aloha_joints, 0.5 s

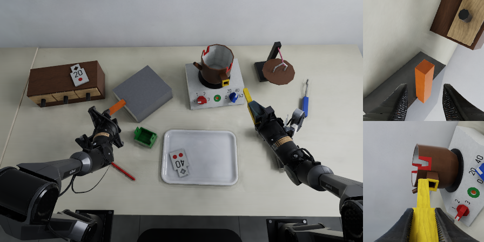R joints 16 90 -19 -22 -56 92, 356 -185 182, 88 44 -18, -10 -19 -98, 22. L joints -19 93 -23 -40 -35 -92, 349 287 95, 81 17 -56, 45 43 78, 37. Camera 0 -1 855, 41 5 -91, 5 -100 -3
[-0.340, 1.620, -0.397, -0.705, -0.604, -1.601, 0.38, 0.275, 1.569, -0.338, -0.379, -0.980, 1.612, 0.22]

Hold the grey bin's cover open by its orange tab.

[-0.340, 1.620, -0.397, -0.705, -0.604, -1.601, 0.39, -0.157, 1.783, -0.543, -0.648, -0.963, 0.996, 0.00]
